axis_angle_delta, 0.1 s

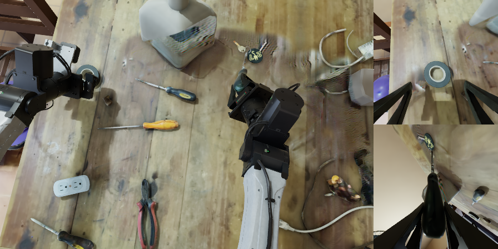R 637 -295 154, 83 25 -49, -55 44 -70, 35. L 634 153 71, 58 -7 -81, -12 -99 0, 97. Camera 385 -163 744, 21 -1 -98, 11 -99 4

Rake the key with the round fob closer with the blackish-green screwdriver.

right position: -0.2 -0.1 -0.6; rotation: 0.32 0.02 0.95 1.1; gripper: 0.0
left position: 0.0 0.0 0.0; rotation: 0.12 0.99 0.04 0.1; gripper: 9.7
